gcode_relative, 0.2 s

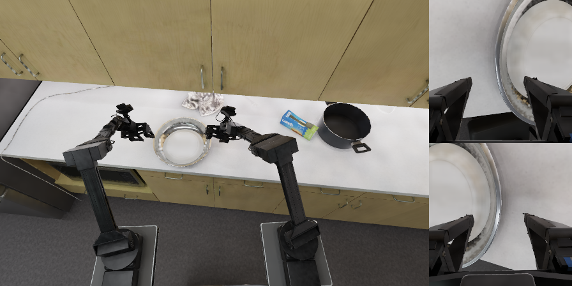R 505 -34 109, 31 34 -89, -5 -93 -37, 64. L 527 302 114, 23 -38 -90, -4 -92 38, 64. Camera -95 -22 1078, 51 -1 -86, -5 -100 -1

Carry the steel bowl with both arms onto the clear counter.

T1 G91 G1 X-1.7 Y-1.1 Z3.8 A0.0 B0.0 C0.0 S65.2
T2 G91 G1 X-0.5 Y1.3 Z4.0 A0.0 B0.0 C0.0 S64.8
